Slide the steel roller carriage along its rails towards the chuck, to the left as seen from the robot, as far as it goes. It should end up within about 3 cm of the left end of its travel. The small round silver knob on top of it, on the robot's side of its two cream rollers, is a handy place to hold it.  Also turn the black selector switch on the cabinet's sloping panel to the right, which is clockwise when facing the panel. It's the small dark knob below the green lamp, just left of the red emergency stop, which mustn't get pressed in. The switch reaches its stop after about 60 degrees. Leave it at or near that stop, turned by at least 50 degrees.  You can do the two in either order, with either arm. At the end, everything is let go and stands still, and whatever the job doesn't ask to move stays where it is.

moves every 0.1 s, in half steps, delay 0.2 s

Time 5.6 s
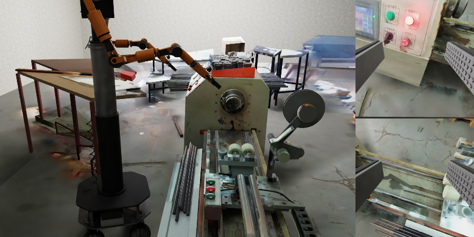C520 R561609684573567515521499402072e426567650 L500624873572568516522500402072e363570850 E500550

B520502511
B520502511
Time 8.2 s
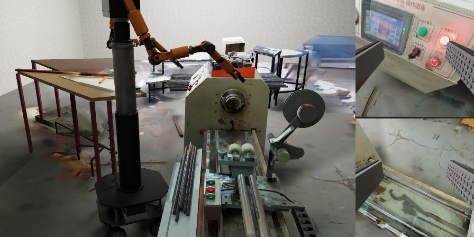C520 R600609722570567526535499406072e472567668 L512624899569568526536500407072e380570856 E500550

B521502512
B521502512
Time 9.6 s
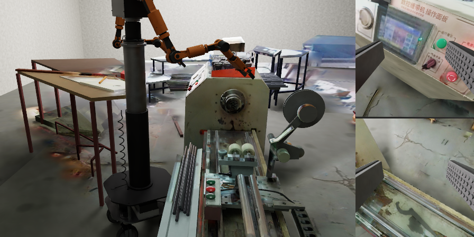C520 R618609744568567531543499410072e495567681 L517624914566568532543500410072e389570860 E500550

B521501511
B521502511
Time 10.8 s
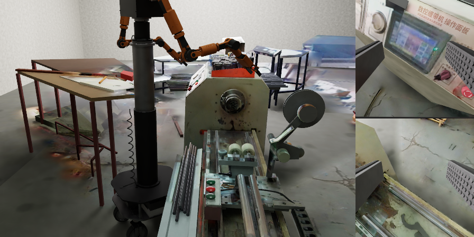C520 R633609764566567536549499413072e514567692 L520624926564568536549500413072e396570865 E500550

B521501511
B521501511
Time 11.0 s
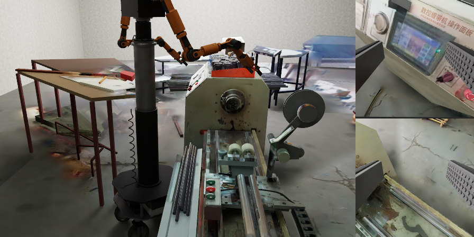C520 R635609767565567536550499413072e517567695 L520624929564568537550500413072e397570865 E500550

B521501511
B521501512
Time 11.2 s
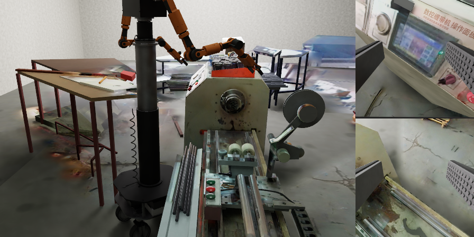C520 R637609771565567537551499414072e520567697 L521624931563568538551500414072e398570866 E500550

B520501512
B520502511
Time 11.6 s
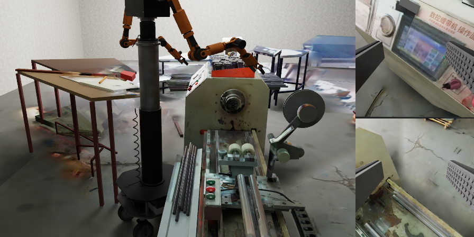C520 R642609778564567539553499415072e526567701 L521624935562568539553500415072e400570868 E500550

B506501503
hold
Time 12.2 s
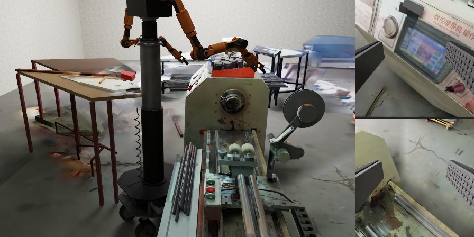C520 R644609782563567539554499416072e530567704 L522624937562568540554500416072e401570869 E500550

L543506470510524499500e493496541
L568518442519546500500e489488576
L570538417524562503500e485478602
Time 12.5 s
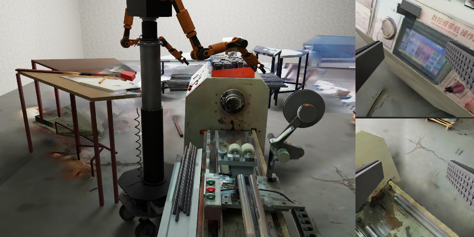C520 R644609782563567539554499416072e530567704 L524624936564567538550502413072e401570871 E500550

L541564403525570506500e484468618
L499586402524572511500e484458622
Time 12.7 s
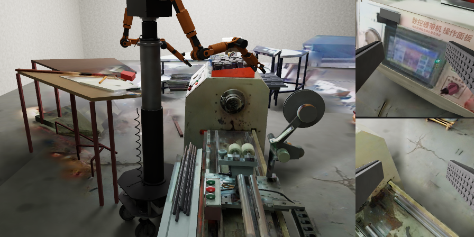C520 R644609782563567539554499416072e530567704 L532627927571564530531509405072e399568880 E500550

L452602419522566514500e484450613
L423598446517556514500e487450598
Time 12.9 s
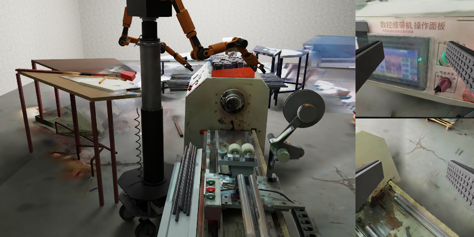C520 R644609782563567539554499416072e530567704 L535635916575564515504519402072e398564893 E500550

L418578472513542513500e489456573
L441546488506526509500e494472543
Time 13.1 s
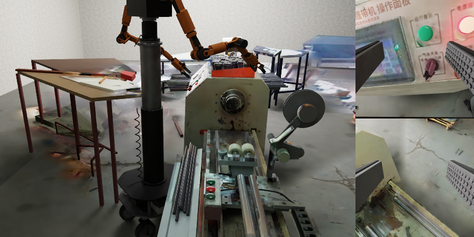C520 R644609782563567539554499416072e530567704 L528646908574567502479526406072e396559904 E500550

L478514500502510504500e498490518
L498502503
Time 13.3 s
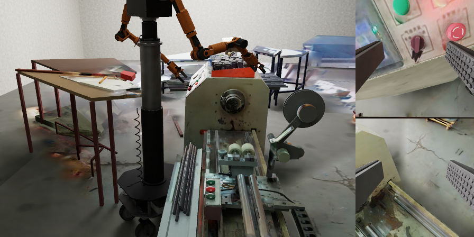C520 R644609782563567539554499416072e530567704 L520654906570571495465528411072e395555911 E500550

hold
hold
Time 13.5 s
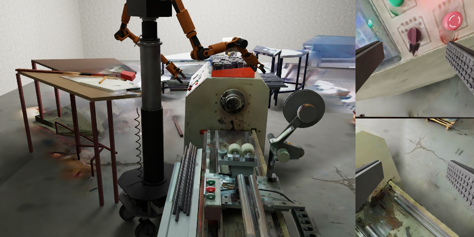C520 R644609782563567539554499416072e530567704 L518655906569572494463529412072e395554913 E500550

hold
hold
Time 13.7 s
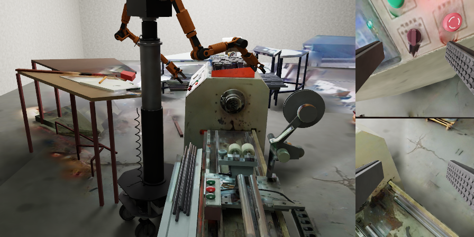C520 R644609782563567539554499416072e530567704 L518655906570572494463529412072e395554913 E500550

R494512491501500503500e494502494
R474550459501504510500e476504475
R448594417501510517500e452508448
R422630374501514524500e432506425
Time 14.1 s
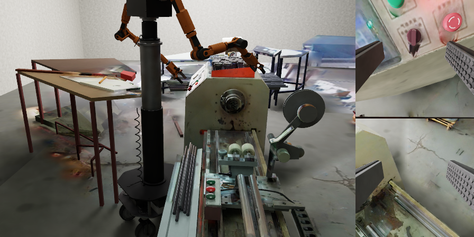C520 R643611781562567540554500416072e528568702 L518655906570572494463529412072e395554913 E500550

R396650333500518529500e414500404
R374654297498522532500e401488391
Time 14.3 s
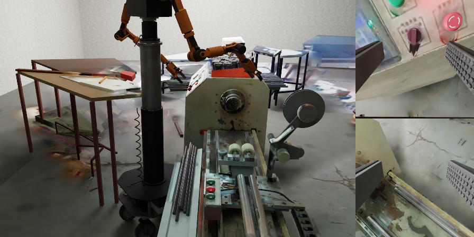C520 R636624771558572538550504414072e523568696 L518655906570572494463529412072e394554913 E500550

R357646264498528532500e395472382
R346626241497532531500e391454377
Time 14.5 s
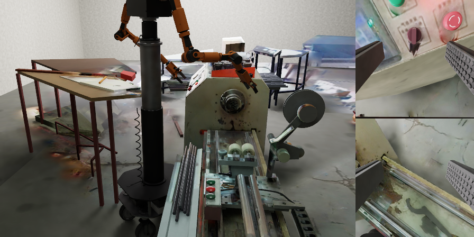C520 R624640752552578534543510410072e513568686 L517655906570572494463529412072e394554912 E500550

R340598222491534528500e395438379
R344562218490534522500e401424384
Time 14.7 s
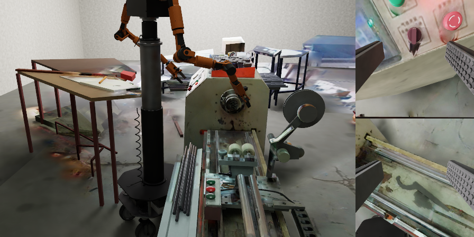C520 R608655726546584528531514406072e502564673 L517655906570572494463529412072e394554912 E500550

R352530225488534518500e414412394
R368502240483532515500e428410406
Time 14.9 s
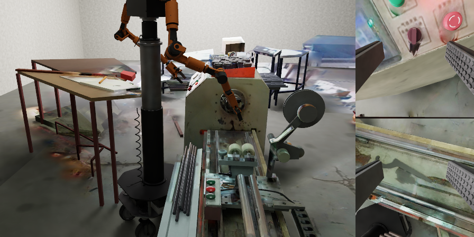C520 R592664696540589520517514402072e491557660 L518655906570572494463529412072e394554913 E500550

R389482271483526511500e444412421
R414472313487520506500e458424440
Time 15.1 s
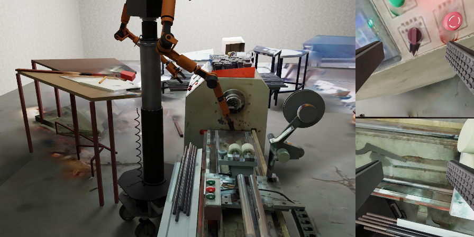C520 R576667666536593510504509400072e482548649 L518655906570572494463529412072e394554913 E500550

R437472362490516505500e472440458
R464480422493510503500e485464476
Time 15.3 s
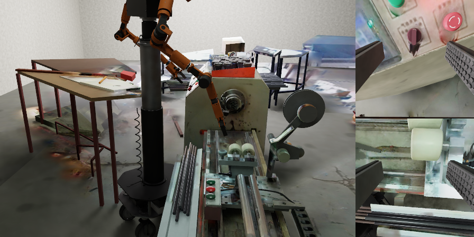C520 R565665643534594501494504400072e476539641 L518655906570572494463529412072e394554913 E500550

R487492472e494486491
R496498495
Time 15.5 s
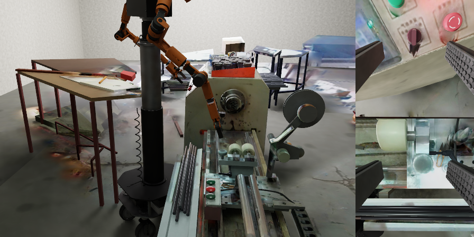C520 R559662630532595496489500401072e473534637 L518655906570572494463529412072e395554913 E500550

hold
hold
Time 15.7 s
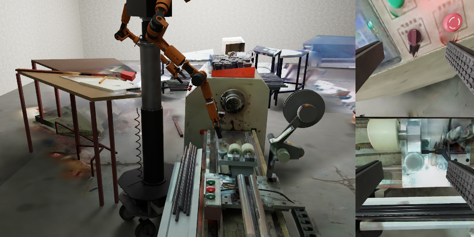C520 R558661627532595495488499401072e473532636 L518655906570572494463529412072e395554913 E500550

hold
R500512500 L508506498498500499460
R500522500 L515514498498500499460
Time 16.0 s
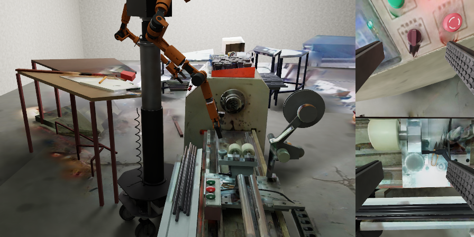C520 R558661627532595495488499401072e473532637 L518655906570572494463529412072e395554913 E500550

R502524501 L520516499500502500464
R503524502 L520516499501502498484
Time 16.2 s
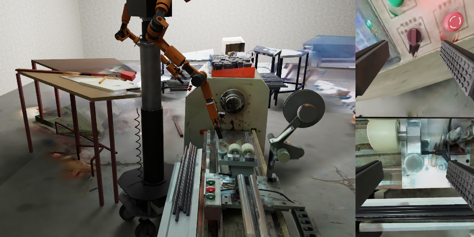C520 R559662627533594495488499401072e473533637 L519656906570571494463528412052e396555913 E500550

R503524502 L520514499
R504524500 L518516497
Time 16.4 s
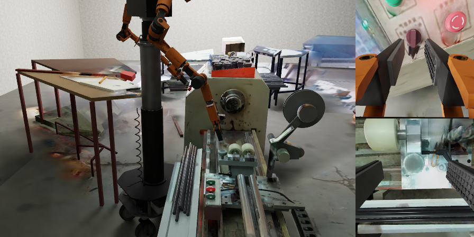C520 R559665627533594495488499401072e474535638 L521658906570571493462528412024e399555912 E500550

R504524500 L520516499
R504524500 L518516497
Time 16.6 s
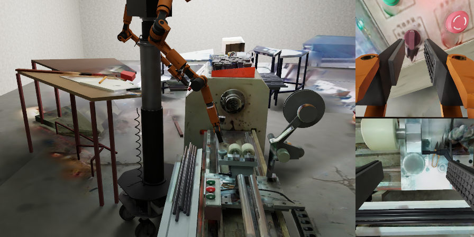C520 R559667627533594495488499401072e476536639 L523660905570571493462528412025e401556910 E500550

R504524500 L515512498
R506524502 L513510499
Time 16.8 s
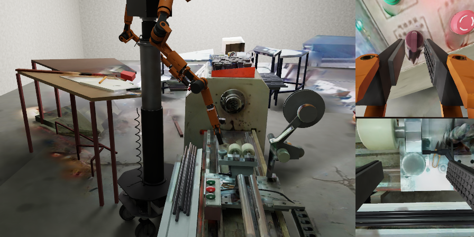C520 R560670627533594495488499401072e477538640 L525662906570571493462529412025e404557909 E500550

R506524502 L508508498
R506524502 L507504497
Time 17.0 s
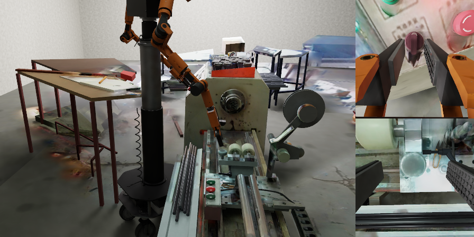C520 R560673627533594495488499401072e479540641 L526663905570571493462529412025e406558909 E500550

R506524502 L503502499500500500475
R507522500 L502500501500500500475
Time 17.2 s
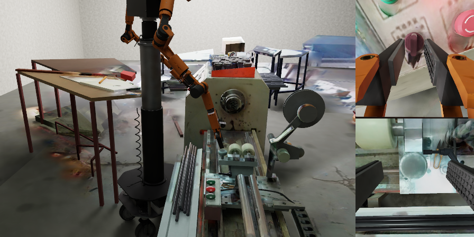C520 R561675627533594495488499401072e480542642 L527664905570571493462529412025e407558908 E500550

R509522501 L500500500500500500486
R509524501 L500500500497500501493
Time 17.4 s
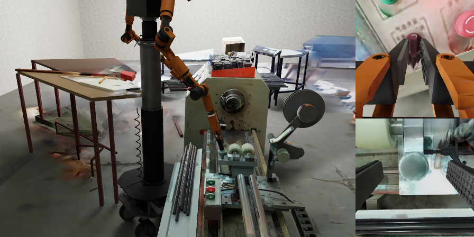C520 R561678627533594495488499401072e482544643 L527664905570571493462529412011e407558908 E500550

R509524501 L501500498520522499493
R509522501 L500500500544544495493
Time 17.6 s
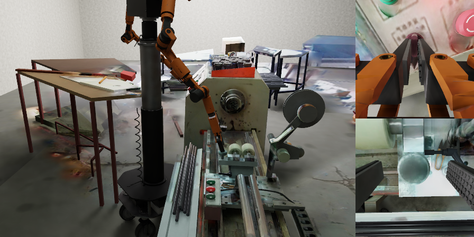C520 R562681627533594495488499401072e484545644 L527664905570571493461530413008e408558908 E500550

R506512502503500499474 L500500500558558495493
R503502502502500501474 L501500498566566493493
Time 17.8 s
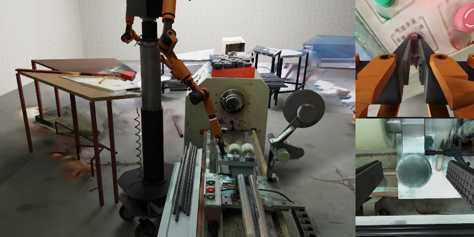C520 R563683627533594495488499401072e486547646 L527664905570571493452539421008e408558909 E500550

R500500500500500500482 L500500500566568493493
L498500499564564493493
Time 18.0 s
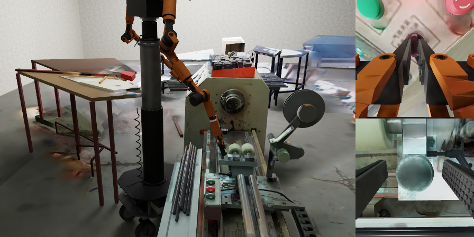C520 R563684627533594496488499401056e487548647 L527664906570571493437557446008e408558909 E500550

L500500500541542495493
L499502497520522499493
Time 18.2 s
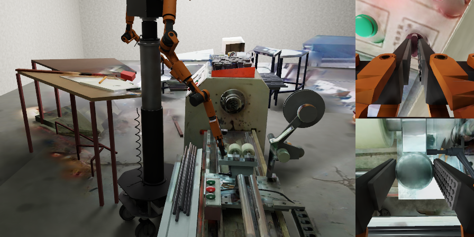C520 R563685627532595496489499401045e487548647 L527664906570571493429568480008e408558909 E500550

L498500499510510499519
L497498501504504500519
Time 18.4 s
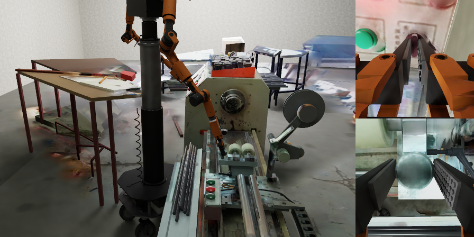C520 R563685627532595496489499401045e487548647 L527664906570571493429570497008e408558909 E500550

L496494500500502500516
L493494500
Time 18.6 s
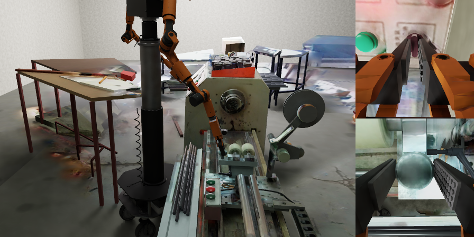C520 R563685627532595496489499401045e487548647 L527664906570571493429570501016e408557909 E500550

L489492502500500500540
L487488501500500500540
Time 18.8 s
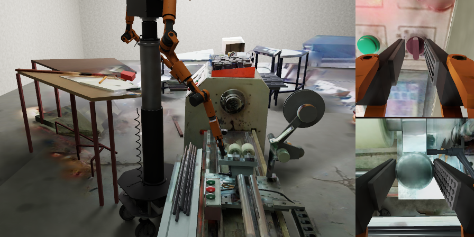C520 R563685627532595496489499401045e487548647 L527664905570571493429571502025e407557910 E500550

L487490501502500501536
L487492501501500503518
